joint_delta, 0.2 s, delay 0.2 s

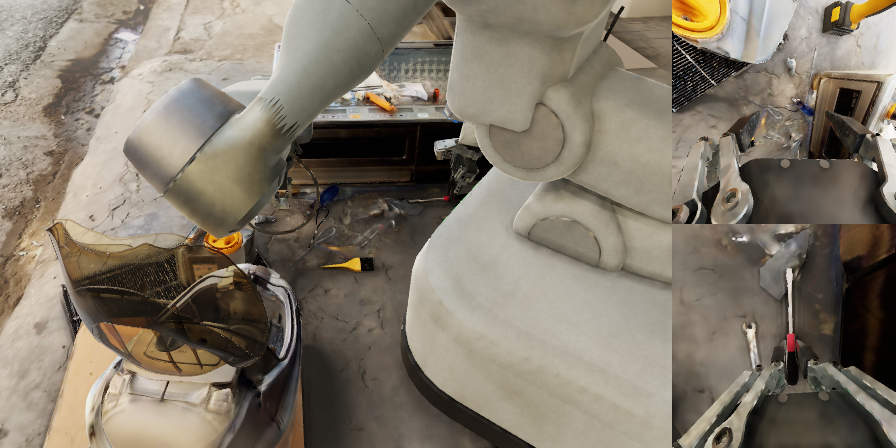R joints -37 28 -72 101 60 -19 23, 161 -255 22, 16 14 -98, 66 -75 0, 16. L joints 39 -35 37 -108 -134 -3 -39, 369 103 170, 31 -39 -86, 54 -68 50, 89. Camera -210 729 795, 45 -62 -65, -81 -58 0

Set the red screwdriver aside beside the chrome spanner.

R497505499488499505495512 L500500500500500500500501
